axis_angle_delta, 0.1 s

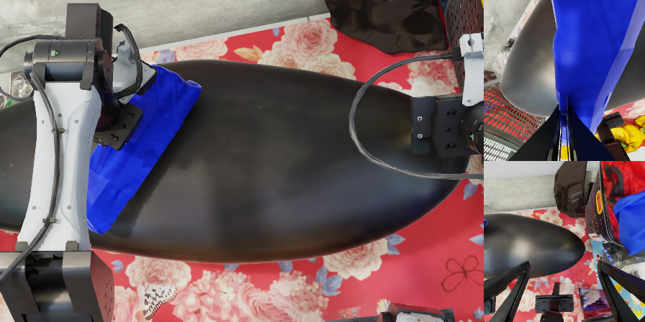R 277 -263 507, 51 -2 -86, 0 -100 2, 98. L 342 193 356, 1 4 -100, -58 -81 -4, 9. Camera 46 25 1237, 25 -2 -97, -10 -100 0

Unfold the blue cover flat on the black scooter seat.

left position: -3.0 -2.9 2.1; rotation: -0.21 -0.10 -0.97 11.4; gripper: 0.0
